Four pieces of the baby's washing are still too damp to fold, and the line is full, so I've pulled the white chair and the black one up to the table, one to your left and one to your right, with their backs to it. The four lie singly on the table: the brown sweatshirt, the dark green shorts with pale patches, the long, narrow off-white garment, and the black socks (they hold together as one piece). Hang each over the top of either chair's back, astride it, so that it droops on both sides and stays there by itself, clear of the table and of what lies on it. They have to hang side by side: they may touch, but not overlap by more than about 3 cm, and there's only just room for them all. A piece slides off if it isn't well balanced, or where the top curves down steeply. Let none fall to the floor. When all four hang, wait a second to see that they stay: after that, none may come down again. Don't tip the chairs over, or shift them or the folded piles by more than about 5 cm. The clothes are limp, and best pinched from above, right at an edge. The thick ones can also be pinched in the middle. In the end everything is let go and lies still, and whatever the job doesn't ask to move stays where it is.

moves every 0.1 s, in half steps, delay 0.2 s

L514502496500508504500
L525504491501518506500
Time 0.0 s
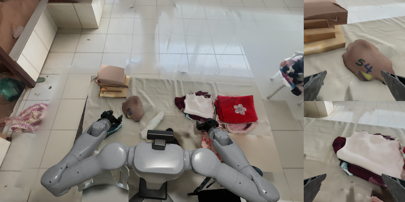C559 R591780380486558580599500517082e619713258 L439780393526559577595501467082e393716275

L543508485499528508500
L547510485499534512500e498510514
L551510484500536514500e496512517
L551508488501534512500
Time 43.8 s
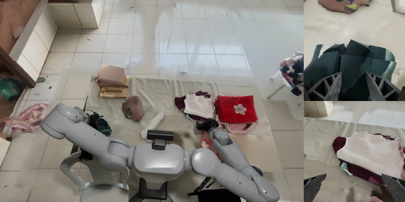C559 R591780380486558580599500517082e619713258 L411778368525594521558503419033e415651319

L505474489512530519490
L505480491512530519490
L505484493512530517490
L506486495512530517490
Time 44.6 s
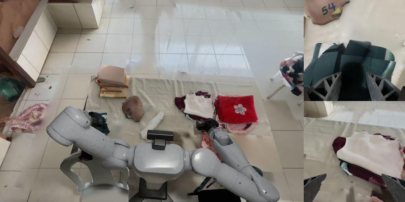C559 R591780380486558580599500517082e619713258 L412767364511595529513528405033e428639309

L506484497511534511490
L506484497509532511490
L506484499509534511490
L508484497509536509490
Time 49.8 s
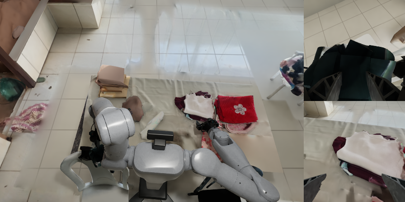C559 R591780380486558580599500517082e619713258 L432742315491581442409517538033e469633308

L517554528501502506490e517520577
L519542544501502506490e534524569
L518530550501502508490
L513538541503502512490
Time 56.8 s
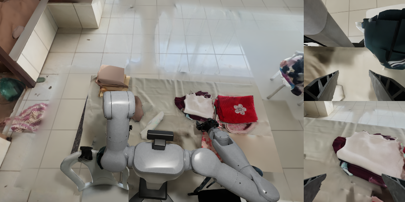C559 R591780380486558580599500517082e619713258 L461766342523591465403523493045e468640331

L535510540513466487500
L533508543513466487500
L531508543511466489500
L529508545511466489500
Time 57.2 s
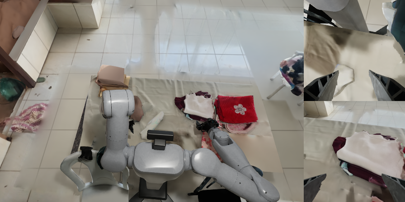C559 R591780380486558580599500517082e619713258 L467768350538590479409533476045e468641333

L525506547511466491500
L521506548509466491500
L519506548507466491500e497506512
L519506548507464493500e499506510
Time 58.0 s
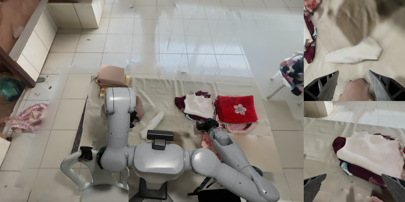C559 R591780380486558580599500517082e619713258 L477770371551584516438550440045e469644338

L523508540502466496500e508502501
L522508538502466496500e500500500
L526504533500466496500
L526506533498464496500
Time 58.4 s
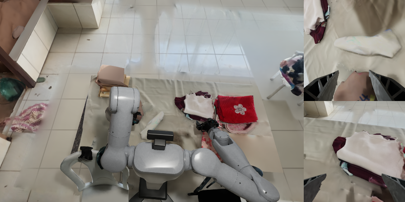C559 R591780380486558580599500517082e619713258 L481772380547582532458553426045e473645339

L525508527498466498500e496496496
L525508523498466498500e484494498
L530504519498466496500
L530506513496466496500
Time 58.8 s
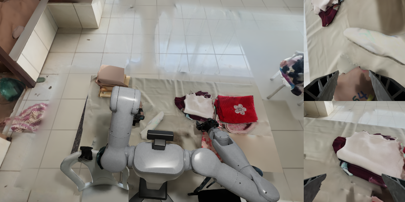C559 R591780380486558580599500517082e619713258 L485773388537582544484552416045e474645339

L529508507494466499500
L527510505492466499500e486500504
L527510503492468499500e483502508
L526510499490466497500
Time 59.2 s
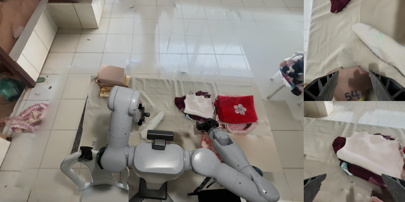C559 R591780380486558580599500517082e619713258 L488776390524584549507549413045e473645339

L523512493488466497500
L521512492488468497500
L517512486486468498500
L512512483484468498500
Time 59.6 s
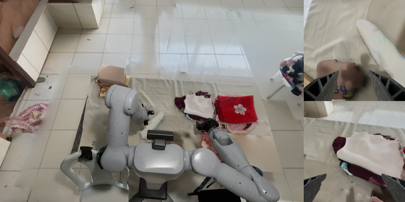C559 R591780380486558580599500517082e619713258 L491778389513588546531541414045e471646341

L512512483484468498500
L512514483482470498500e484512520
L514514484479470496500e482514522
L517512488479470496500
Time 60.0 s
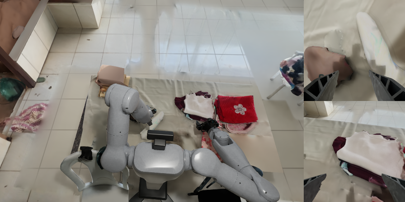C559 R591780380486558580599500517082e619713258 L492781385503593537551530419045e470647343

L521512492477472496500
L523512493475472495500
L526512497475474495494
L528514497475474495494
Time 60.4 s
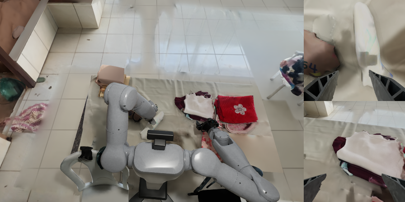C559 R591780380486558580599500517082e619713258 L494784382498597523566518427045e468650347

L528532499475476495494e489546546
L526550499477478496500e488560556
L516558498486486498500
L510552499494496499500
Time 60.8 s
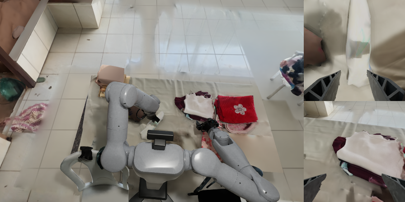C559 R591780380486558580599500517082e619713258 L499789381499600505579504439039e467657353

L502542498
L502528500e486528520
L500522500e480526518
L506518499
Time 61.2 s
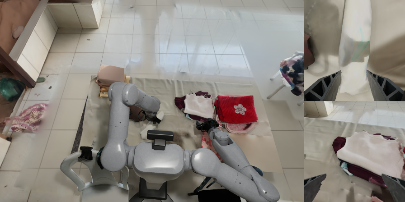C559 R591780380486558580599500517082e619713258 L500798381499600500581501442038e467665360

L504516500
L502514502
L500512502
L500512502e483518510
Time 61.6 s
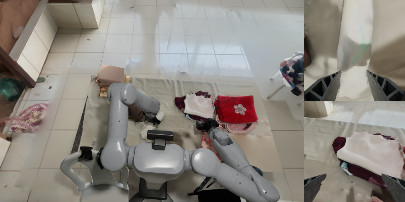C559 R591780380486558580599500517082e619713258 L500802380500600500581500442038e465669363

L500512504e481520512
L506510499
L504508502
L502504502
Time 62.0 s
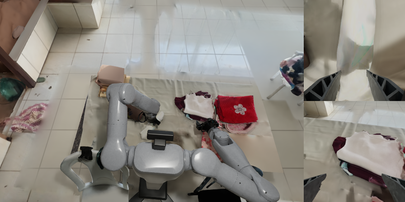C559 R591780380486558580599500517082e619713258 L500804380499600500581501442038e463672364

L502500502
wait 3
L500502500500498500500
L500508498
L500508498
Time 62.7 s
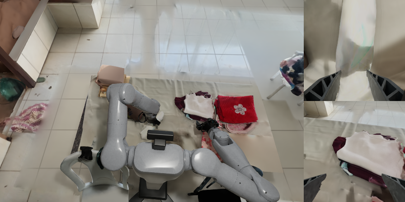C559 R591780380486558580599500517082e619713258 L500805380499600500582500442038e463673365

L498508498500498500500
L496510500e483516508
L496510498e479516508
L502510496
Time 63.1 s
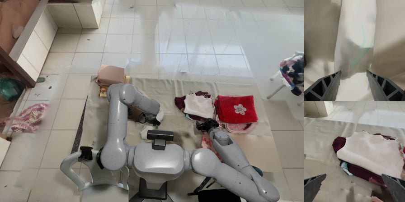C559 R591780380486558580599500517082e619713258 L500807380499600500582501443038e463675365

L502510500
L500506500
L500508500
L500510500
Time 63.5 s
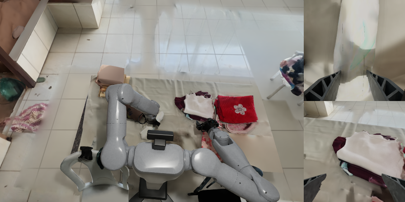C559 R591780380486558580599500517082e619713258 L500808380499600500582500443038e461677366

L500500500
L500500500
hold
hold
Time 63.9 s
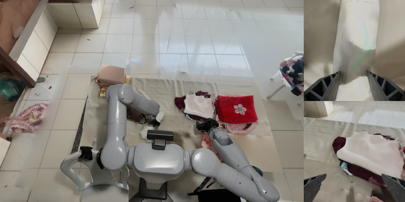C559 R591780380486558580599500517082e619713258 L500809380500600500582500443038e461677367

L500502500500500500490
L500504500500500500490
L500508500500500500493
L500512498
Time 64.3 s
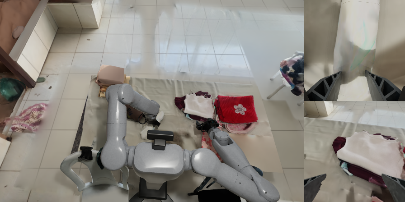C559 R591780380486558580599500517082e619713258 L500809380500600500582500443029e461678367

L498514498
L498510498
L498508498500500500472
L498506498500500500472e492508503
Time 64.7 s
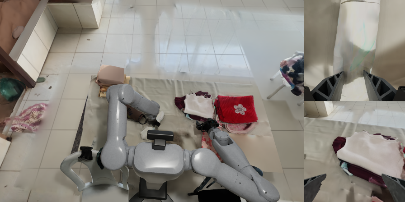C559 R591780380486558580599500517082e619713258 L500810380500600500582500443028e462679367

L496504498500500500483
L496502498498500500485
L498502498498500500485
L498504498500500500485
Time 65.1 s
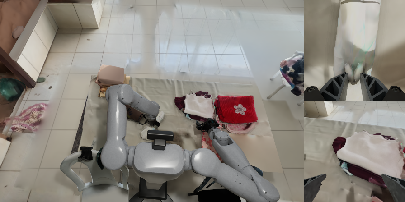C559 R591780380486558580599500517082e619713258 L500810380500600500582500443015e461679367

L498504498
L498502498
L498502498
L498502498
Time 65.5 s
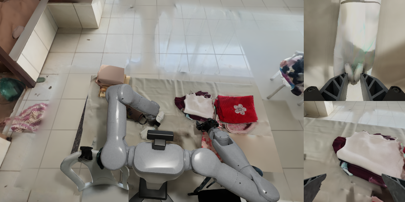C559 R591780380486558580599500517082e619713258 L500810380500600500582500443015e461679367

L498502498
L498502498
L498502498
L498502498
L498478498
L498454498
L498434500500498500490
L500426502500498500488
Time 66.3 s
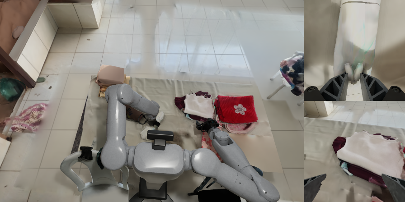C559 R591780380486558580599500517082e619713258 L500808380500600500582500443014e460677366

L494416501500500500488e457452473
L490410497502500500488e446450468
L481400492
L470392487
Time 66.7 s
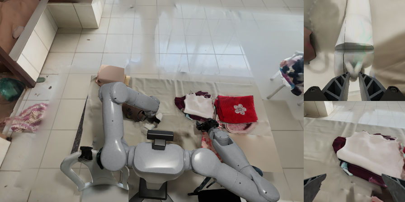C559 R591780380486558580599500517082e619713258 L498793379499600499583501444012e454667361

L451396491504506502490
L435404495508514503490
L428434502511518505490
L432460508513518505490
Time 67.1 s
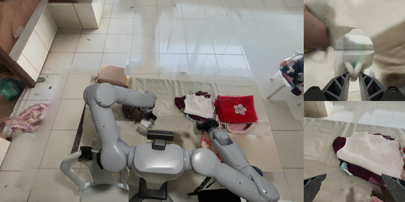C559 R591780380486558580599500517082e619713258 L490774377498600500580502441012e442656351

L436474505511518505490
L434480505509522505490
L432484508509524505490
L444488504506518503490e461496458
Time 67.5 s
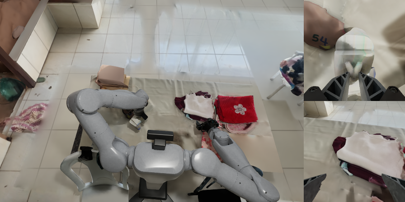C559 R591780380486558580599500517082e619713258 L476766378493599510570512430012e429653340

L444488504508520503490e466494451
L431484512511526509490
L446488506507518505490
L450488506506520503490
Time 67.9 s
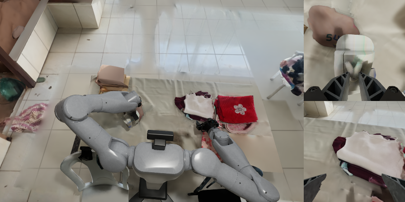C559 R591780380486558580599500517082e619713258 L463763381491598518556520419012e418654332

L439486509507528505490e469498441
L452490505504518502490e500474450
L442488506505518506490
L434486507507528507490
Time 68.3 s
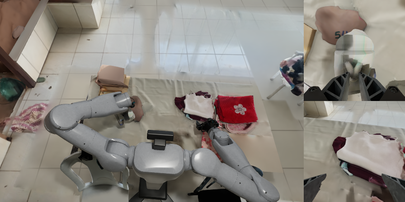C559 R591780380486558580599500517082e619713258 L452761382491597524540525412012e409657323

L448488504505520506490e511474453
L446488502505518506490e517472456
L432486504503526510490
L444490500503520506490
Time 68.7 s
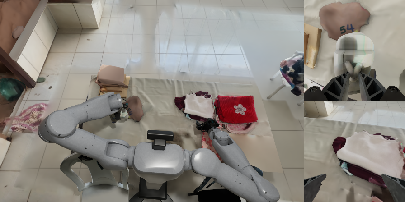C559 R591780380486558580599500517082e619713258 L442759384492595529524530408012e410653313

L442486500503520506490
L434486499501526506490
L442486500501518506490
L441486498501518506490
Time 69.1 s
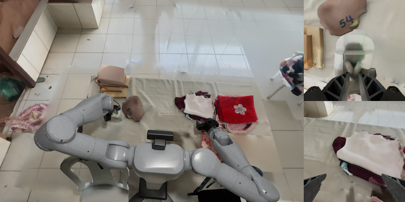C559 R591780380486558580599500517082e619713258 L430757384494595532504532405012e412649306

L435486495499528508490
L441488496501518506490
L443486494499518506490
L435484491497528506490
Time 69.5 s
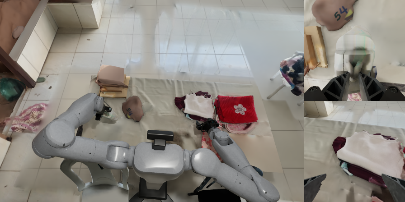C559 R591780380486558580599500517082e619713258 L419755384495595532486531406012e413648300

L441486493499520506490
L442486488498518504490
L438484485496526504490
L443486490496518504490
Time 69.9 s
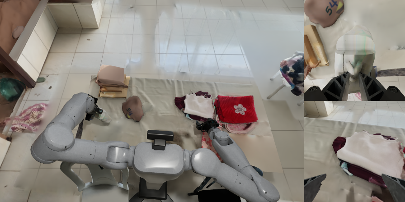C559 R591780380486558580599500517082e619713258 L407752381498595530466528410012e413648296

L444486488496520504490
L437484481494526505490
L446486484496518502490
L448486482496520502490
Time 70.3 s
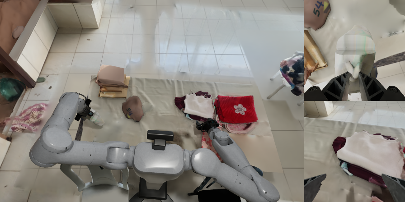C559 R591780380486558580599500517082e619713258 L397750378499596527451523416012e412649294

L443484474494526503490
L447484480496518502490
L451484477494518501490
L446484468492526501490
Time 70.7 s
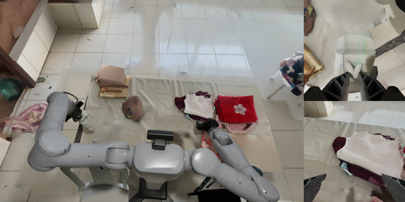C559 R591780380486558580599500517082e619713258 L386747373501597522437518424012e410652291

L449484474494520501490
L459486476494516499490
L463486474494518499490
L455488457486518504490e576428600
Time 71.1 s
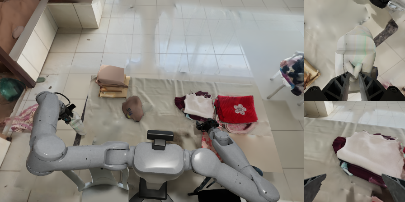C559 R591780380486558580599500517082e619713258 L377744368504598517426515434012e408655290

L459488456486516504490e553456581
L468490467488510503490e532478553
L473494479492506503490
L482496486496506500490
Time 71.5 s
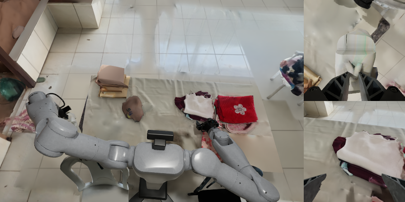C559 R591780380486558580599500517082e619713258 L371742363506599512419512442012e417645302

L487496489498506498490e504498514
L489496491e508496521
L487498491498504502490
L487498491
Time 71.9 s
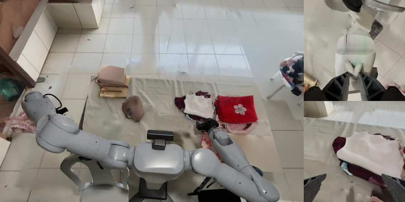C559 R591780380486558580599500517082e619713258 L368741360507599509417511446012e418645306

L489496495498504500490e511496525
L491496495e516494534
L489498491
L493500495
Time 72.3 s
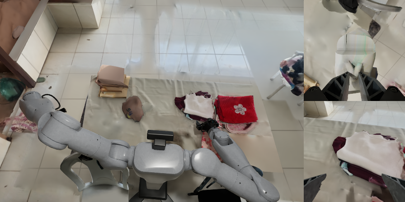C559 R591780380486558580599500517082e619713258 L366741359507599508415510448012e419645308

Le507498511
Le507498511
hold
hold
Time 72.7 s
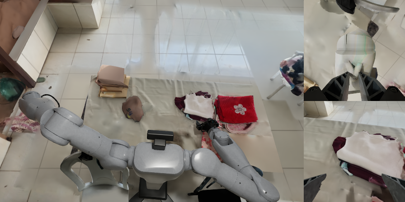C559 R591780380486558580599500517082e619713258 L366741358506600507415509448012e421644311

hold
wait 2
L495496472494508499490
L488492447488514497490
L485488435485514496490e508498513
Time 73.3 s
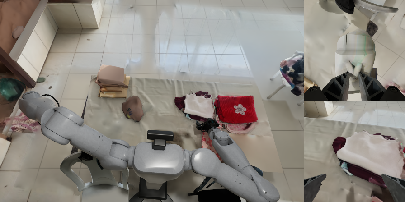C559 R591780380486558580599500517082e619713258 L365740357506600506414508449012e421644312

L486488433485514494490e516496532
L483488423482514498490
L491492422484510498490
L504492427485508496490e520494520
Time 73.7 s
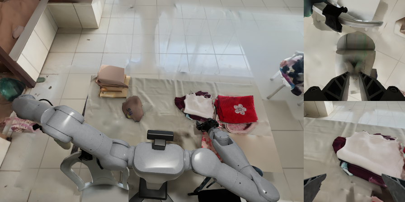C559 R591780380486558580599500517082e619713258 L363738344510599495409507459012e422644314

L507496437487506495490e521494524
L515500434488504497490
L527506433489502495490
L523506451492500497490
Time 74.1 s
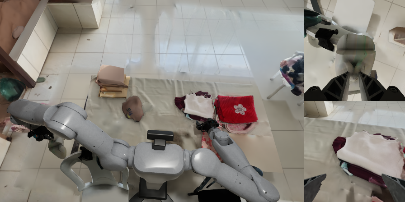C559 R591780380486558580599500517082e619713258 L363737328512598484407505464012e425643316

L517528468494500497490
L515548474496500496490
L515564486495500492490e478518517
L510564499497500492490e471524525
